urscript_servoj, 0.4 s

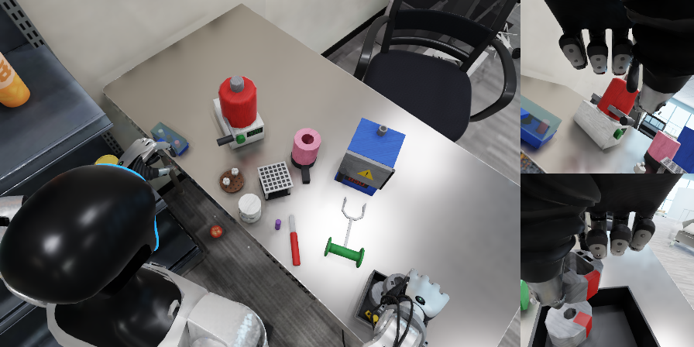R joints 24 -42 -48 -14 -36 -3 38, 158 -418 106, 17 21 -96, -78 63 0, 50, tips 6 -71 140, 7 -140 137, 15 -88 86, 26 -92 78, 38 -100 70. L joints -17 86 -35 -40 -11 16 46, 288 101 138, 32 -79 -52, 91 12 39, 19, tips 7 87 129, 6 122 129, 11 95 81, 26 99 78, 41 102 69. Camera 1 -184 781, 43 13 -89, 28 -96 0
servoj([0.4263, -0.7266, -0.8340, -0.2383, -0.6247, -0.0518, 0.6607]) # right
rq_move(111) # right
set_thumb([0.006, -0.071, 0.140]) # right
set_index([0.007, -0.140, 0.137]) # right
set_middle([0.015, -0.088, 0.086]) # right
set_ring([0.026, -0.092, 0.078]) # right
set_little([0.038, -0.100, 0.070]) # right
servoj([-0.2955, 1.5011, -0.6187, -0.6917, -0.1918, 0.2777, 0.8089]) # left
rq_move(202) # left
set_thumb([0.007, 0.087, 0.129]) # left
set_index([0.006, 0.122, 0.129]) # left
set_middle([0.011, 0.095, 0.081]) # left
set_ring([0.026, 0.099, 0.078]) # left
set_little([0.041, 0.102, 0.069]) # left

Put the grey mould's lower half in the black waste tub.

servoj([0.4509, -0.7223, -0.8670, -0.0206, -0.6364, -0.1186, 0.5612]) # right
rq_move(152) # right
rq_move(195) # left
set_thumb([0.007, 0.088, 0.129]) # left
